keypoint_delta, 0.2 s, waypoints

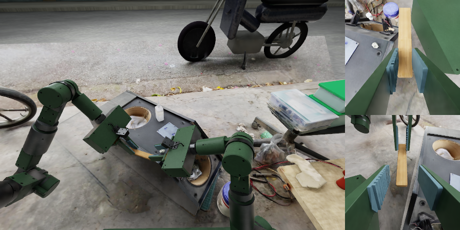R -58 451 288, -78 56 27, 32 -1 95, 40. L -150 472 317, 55 82 -18, -32 0 -95, 19. Base. Camera 933, 0 69 73, 100 0 0

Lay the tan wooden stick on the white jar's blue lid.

R484517503498499492501500501 L500500500504500511497500489 B500500500
